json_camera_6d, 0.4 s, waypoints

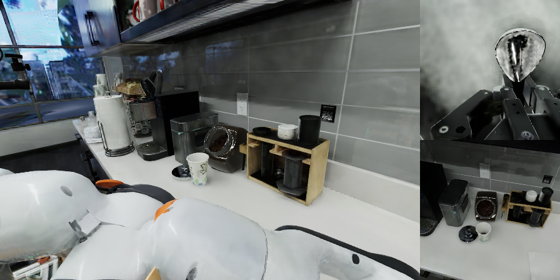R 429 490 328, 35 84 41, -92 40 -4, 19. Camera 445, -6 -94 -34
{"arm": {"position": [0.429, 0.490, 0.328], "rotation": [0.194, 0.363, -0.911, -0.917, 0.397, -0.037], "gripper": 0.019}}

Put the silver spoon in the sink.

{"arm": {"position": [0.429, 0.486, 0.328], "rotation": [0.199, 0.365, -0.909, -0.917, 0.397, -0.041], "gripper": 0.004}}
